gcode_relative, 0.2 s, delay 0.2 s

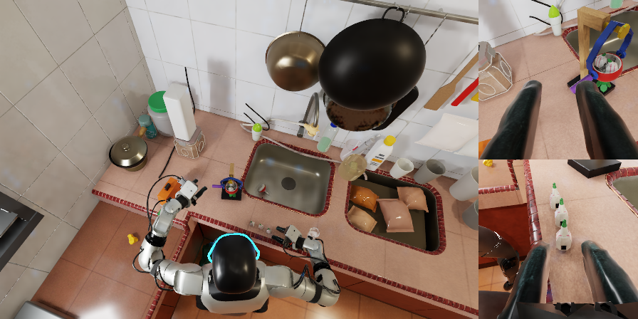R 212 -184 39, 49 77 -41, 84 -54 1, 27. L 358 140 211, 78 -51 -37, -61 -76 -24, 29. Camera -105 -2 1131, 54 -2 -84, -1 -100 2

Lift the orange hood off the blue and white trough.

T1 G91 G1 X0.0 Y0.0 Z0.0 A0.0 B0.0 C0.0 S27.6
T2 G91 G1 X1.0 Y17.2 Z-4.9 A-1.2 B0.9 C1.3 S28.3
